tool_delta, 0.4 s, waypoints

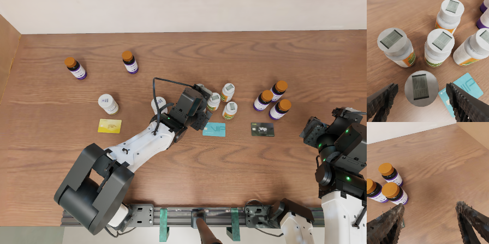R 409 613 202, 34 58 74, 91 0 -41, 69. L 42 711 296, 38 75 54, 82 0 -58, 63. Camera 788, -2 94 33, 100 2 0

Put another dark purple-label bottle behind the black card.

R500500500500500500499 L539468450506507494501
